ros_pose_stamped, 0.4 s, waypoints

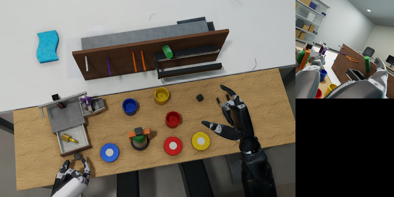R 399 -140 205, 38 89 24, 77 -45 45, 92, tips 6 75 176, 8 181 181, -6 95 121, -25 98 124, -43 98 120. L 328 258 59, 94 5 -33, 6 -100 0, 34, tips 4 113 164, 5 171 168, 14 112 108, 34 115 106, 51 120 104. Camera 182 60 1021, 31 -4 -95, -13 -99 0
right_pose: {position: {x: 0.3989, y: -0.1401, z: 0.2047}, orientation: {x: -0.417, y: -0.452, z: -0.743, w: 0.262}}
right_gripper: {position: 0.0920}
right_thumb: {thumb_x: 0.0063, thumb_y: 0.0747, thumb_z: 0.1763}
right_index: {index_x: 0.0077, index_y: 0.1810, index_z: 0.1815}
right_middle: {middle_x: -0.0064, middle_y: 0.0945, middle_z: 0.1207}
right_ring: {ring_x: -0.0245, ring_y: 0.0979, ring_z: 0.1238}
right_little: {little_x: -0.0429, little_y: 0.0983, little_z: 0.1198}
left_pose: {position: {x: 0.3275, y: 0.2584, z: 0.0592}, orientation: {x: -0.815, y: -0.023, z: -0.578, w: 0.016}}
left_gripper: {position: 0.0339}
left_thumb: {thumb_x: 0.0043, thumb_y: 0.1131, thumb_z: 0.1635}
left_index: {index_x: 0.0051, index_y: 0.1707, index_z: 0.1680}
left_middle: {middle_x: 0.0138, middle_y: 0.1121, middle_z: 0.1080}
left_ring: {ring_x: 0.0344, ring_y: 0.1153, ring_z: 0.1059}
left_little: {little_x: 0.0513, little_y: 0.1196, little_z: 0.1043}

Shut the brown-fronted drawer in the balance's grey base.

left_pose: {position: {x: 0.3467, y: 0.2618, z: 0.0339}, orientation: {x: -0.816, y: -0.022, z: -0.577, w: 0.018}}
left_gripper: {position: 0.0404}
left_index: {index_x: 0.0051, index_y: 0.1705, index_z: 0.1680}
